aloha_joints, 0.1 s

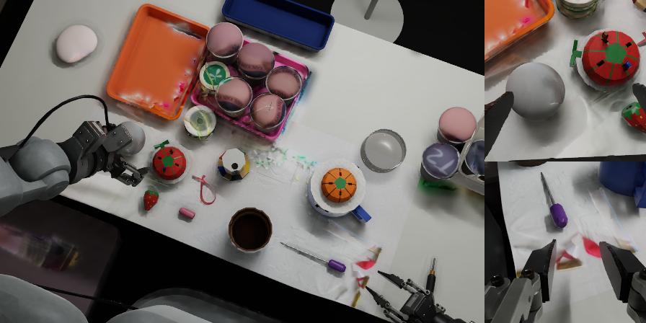R joints -77 52 15 62 10 33 -56, 245 -215 47, 27 80 -54, 95 -32 -1, 41. L joints 60 -16 28 -98 -57 12 -2, 314 349 93, 39 -21 -90, -50 -87 -1, 100. Camera 141 41 1317, 19 7 -98, 36 -93 0
[1.047, -0.284, 0.483, -1.704, -0.987, 0.217, -0.042, 0.99, -1.346, 0.904, 0.261, 1.086, 0.167, 0.581, -0.976, 0.41]

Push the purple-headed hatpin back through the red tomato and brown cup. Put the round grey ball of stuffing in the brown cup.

[1.010, -0.272, 0.486, -1.655, -0.936, 0.233, 0.059, 1.00, -1.290, 0.910, 0.228, 1.055, 0.148, 0.593, -1.024, 0.41]
